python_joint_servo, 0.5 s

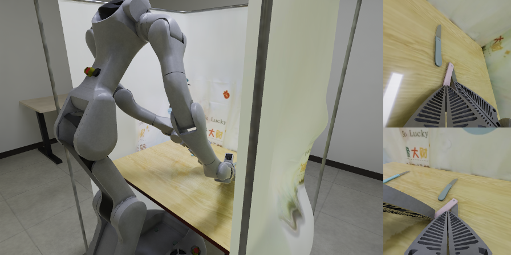R joints -71 -29 -15 -57 21 27 19, 391 -283 17, 78 33 -53, 39 -92 0, 0. L joints 52 -9 38 -57 -46 14 7, 381 -243 23, 46 -58 -67, -3 -76 64, 0. Camera -609 -835 702, 72 60 -34, 64 -77 0
right.servo_j([-1.242, -0.513, -0.255, -0.999, 0.367, 0.472, 0.328])
right.gripper.move(0.000)
left.servo_j([0.903, -0.162, 0.656, -0.988, -0.802, 0.240, 0.124])
left.gripper.move(0.000)

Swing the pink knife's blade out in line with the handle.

right.servo_j([-1.202, -0.521, -0.245, -0.935, 0.391, 0.493, 0.375])
left.servo_j([0.901, -0.162, 0.655, -0.980, -0.801, 0.242, 0.130])
